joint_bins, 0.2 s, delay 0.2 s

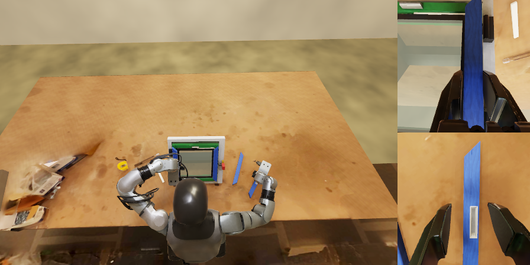R joints -27 -54 -21 14 94 73 -50, 271 -367 35, 39 -28 -88, -55 -84 2, 44. L joints -119 71 -86 -19 4 -26 -79, 276 102 172, 36 0 -93, -2 100 -1, 22. Camera -81 -14 1034, 55 0 -84, 0 -100 0

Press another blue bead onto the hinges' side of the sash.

128 127 129 128 127 128 130 138 128 127 126 132 132 129 129 0
